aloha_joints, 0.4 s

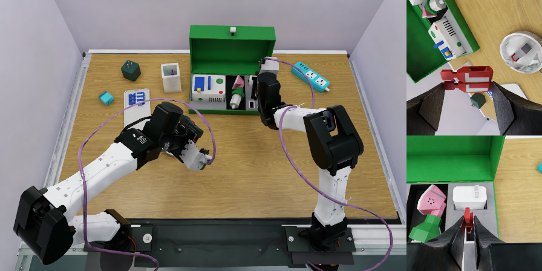R joints 22 117 67 31 22 8, 536 -156 88, 95 -3 -30, -3 -100 -1, 11. L joints -39 69 53 -29 3 94, 292 107 175, 51 -49 -71, -51 49 -71, 61. Camera -172 50 947, 49 0 -87, 0 -100 0
[-0.688, 1.202, 0.924, -0.509, 0.059, 1.641, 0.74, 0.382, 2.048, 1.171, 0.549, 0.387, 0.139, 0.13]

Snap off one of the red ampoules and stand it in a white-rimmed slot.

[-0.688, 1.202, 0.924, -0.509, 0.059, 1.641, 0.24, 0.378, 2.058, 1.164, 0.519, 0.371, 0.147, 0.00]
